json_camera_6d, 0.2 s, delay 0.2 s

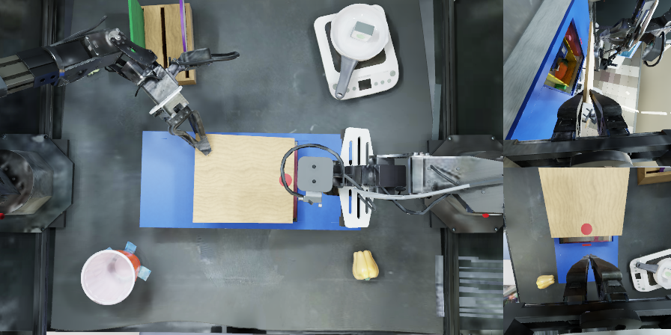R 121 20 688, -42 4 91, 2 -100 6, 0. L -81 -33 679, 65 70 28, 31 9 -95, 6. Camera 848, 1 -6 -100
{"right": {"position": [0.121, 0.020, 0.688], "rotation": [-0.907, -0.047, -0.420, 0.024, -0.998, 0.059], "gripper": 0.000}, "left": {"position": [-0.081, -0.033, 0.679], "rotation": [0.691, -0.706, 0.155, 0.309, 0.094, -0.946], "gripper": 0.006}}

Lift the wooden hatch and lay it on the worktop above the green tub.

{"right": {"position": [0.111, 0.021, 0.679], "rotation": [-0.919, -0.046, -0.392, 0.023, -0.998, 0.062], "gripper": 0.037}, "left": {"position": [-0.137, -0.039, 0.649], "rotation": [0.686, -0.727, 0.036, 0.139, 0.083, -0.987], "gripper": 0.000}}
